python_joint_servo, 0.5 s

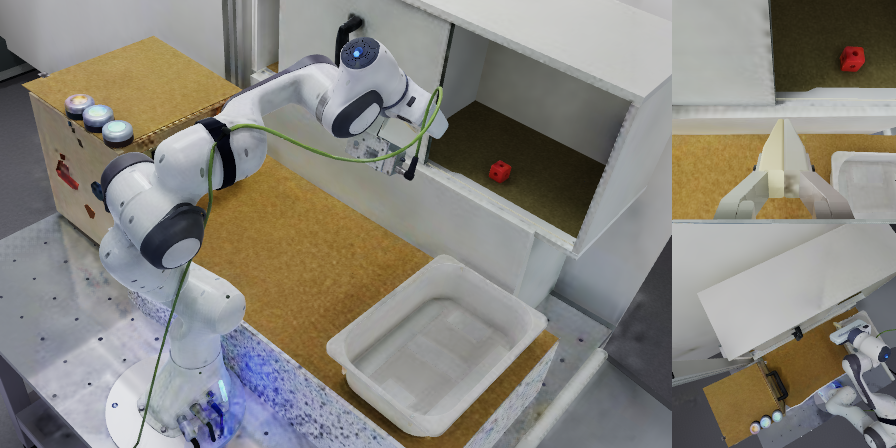R joints 10 -32 -22 -122 -5 131 34, 510 -149 570, 66 0 -75, 1 -100 0, 0. Camera -610 -876 1437, 58 48 -66, 68 -73 6
arm.servo_j([0.172, -0.562, -0.391, -2.126, -0.084, 2.295, 0.586])
arm.gripper.move(0.000)

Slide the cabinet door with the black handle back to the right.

arm.servo_j([0.129, -0.739, -0.031, -2.298, -0.140, 2.356, 0.948])
